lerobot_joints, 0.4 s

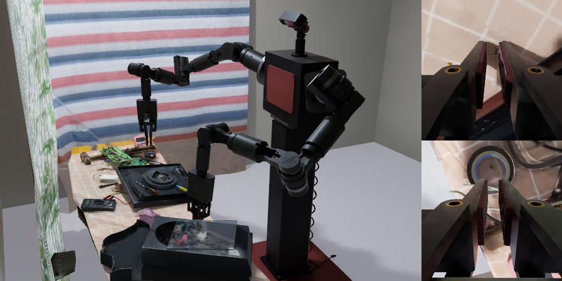R joints -73 40 98 -96 67 111 -40, 492 -441 76, -1 1 -100, 94 -34 -1, 10. L joints 41 62 -46 -87 -56 89 88, 485 293 -1, 7 -4 -100, -47 88 -7, 12. Camera 936 1676 867, -32 -88 -34, -94 34 0
{"right_j1.pos": -72.6, "right_j2.pos": 39.7, "right_j3.pos": 98.5, "right_j4.pos": -96.2, "right_j5.pos": 67.1, "right_j6.pos": 110.6, "right_j7.pos": -40.3, "right_grip.pos": 12, "left_j1.pos": 41.2, "left_j2.pos": 62.4, "left_j3.pos": -46.3, "left_j4.pos": -87.3, "left_j5.pos": -55.9, "left_j6.pos": 89.1, "left_j7.pos": 88.4, "left_grip.pos": 14}

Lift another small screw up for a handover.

{"right_j1.pos": -72.6, "right_j2.pos": 39.7, "right_j3.pos": 98.5, "right_j4.pos": -96.2, "right_j5.pos": 67.1, "right_j6.pos": 110.6, "right_j7.pos": -40.3, "right_grip.pos": 15, "left_j1.pos": 41.9, "left_j2.pos": 63.7, "left_j3.pos": -47.7, "left_j4.pos": -86.9, "left_j5.pos": -54.6, "left_j6.pos": 89.8, "left_j7.pos": 88.9, "left_grip.pos": 17}
